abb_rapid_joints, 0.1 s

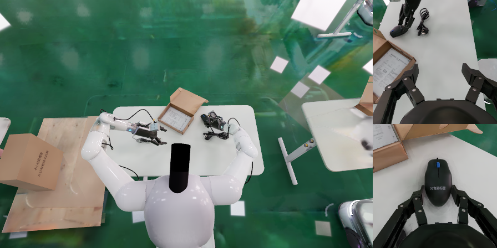R joints 87 -57 -66 35 -73 -34 35, 626 -238 21, 58 33 -74, 49 -87 0, 56. L joints -113 47 80 -47 49 84 1, 414 82 233, 0 -74 -67, -100 0 0, 88. Camera -131 -35 1479, 45 -2 -89, -6 -100 -1
T_ROB_R: MoveAbsJ [87.3,-56.6,-66.1,35.4,-73.2,-33.5,35.1], vmax, fine, tool0;
T_ROB_R: g_MoveTo 55.8;
T_ROB_L: MoveAbsJ [-113.5,47.1,80.5,-47.4,49.1,83.6,0.9], vmax, fine, tool0;
T_ROB_L: g_MoveTo 87.7;

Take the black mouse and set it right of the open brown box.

T_ROB_R: MoveAbsJ [87.2,-56.6,-66.5,35.4,-73.5,-33.7,35.3], vmax, fine, tool0;
T_ROB_R: g_MoveTo 14.7;
T_ROB_L: MoveAbsJ [-113.5,47.0,80.6,-47.4,49.0,83.6,1.0], vmax, fine, tool0;
